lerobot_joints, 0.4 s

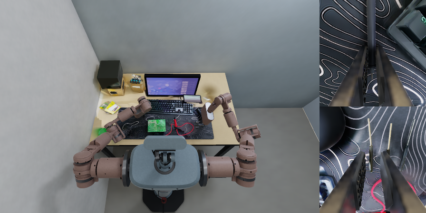R joints -52 63 66 -91 50 111 117, 442 -313 47, 0 18 -98, -100 0 0, 16. L joints -132 -98 150 -71 -24 100 -97, 513 173 19, 11 8 -99, 62 -78 1, 8. Camera -154 14 1321, 50 1 -86, -1 -100 -1
{"right_j1.pos": -51.7, "right_j2.pos": 62.5, "right_j3.pos": 66.2, "right_j4.pos": -90.9, "right_j5.pos": 49.9, "right_j6.pos": 111.1, "right_j7.pos": 117.4, "right_grip.pos": 19, "left_j1.pos": -131.6, "left_j2.pos": -98.0, "left_j3.pos": 149.6, "left_j4.pos": -71.0, "left_j5.pos": -23.9, "left_j6.pos": 99.9, "left_j7.pos": -97.2, "left_grip.pos": 10}

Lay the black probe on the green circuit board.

{"right_j1.pos": -50.9, "right_j2.pos": 62.3, "right_j3.pos": 66.9, "right_j4.pos": -92.2, "right_j5.pos": 50.8, "right_j6.pos": 112.5, "right_j7.pos": 118.4, "right_grip.pos": 18, "left_j1.pos": -131.5, "left_j2.pos": -98.7, "left_j3.pos": 148.0, "left_j4.pos": -71.8, "left_j5.pos": -22.6, "left_j6.pos": 101.9, "left_j7.pos": -96.4, "left_grip.pos": 0}
